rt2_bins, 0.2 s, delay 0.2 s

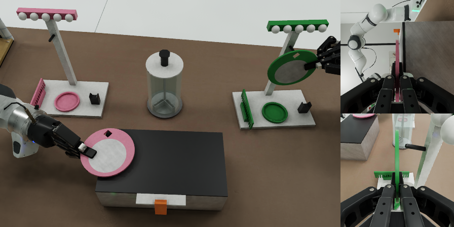R 631 -324 190, -12 90 -42, 99 14 0, 6. L 354 214 111, -37 -93 -1, 2 0 -100, 6. Camera 36 4 733, 59 4 -81, 9 -100 1

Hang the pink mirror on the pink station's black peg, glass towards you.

0 130 128 127 128 128 128 255 134 137 139 135 113 130 255
